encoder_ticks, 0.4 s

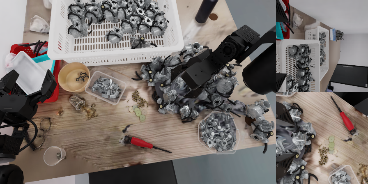R joints -64 -84 62 -127 -15 16 85, 353 -257 181, -8 25 -96, 88 46 5, 66. L joints 7 8 14 -157 14 70 -10, 478 228 251, 95 -16 -27, -16 -99 1, 108. Camera 198 -71 728, 28 -5 -96, -17 -99 0
1316,1097,2758,608,1881,2225,3014,66,2132,2136,2203,264,2206,2839,1937,108

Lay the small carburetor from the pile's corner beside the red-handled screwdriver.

1345,1102,2787,617,1907,2215,2970,84,2132,2136,2203,264,2206,2839,1937,108
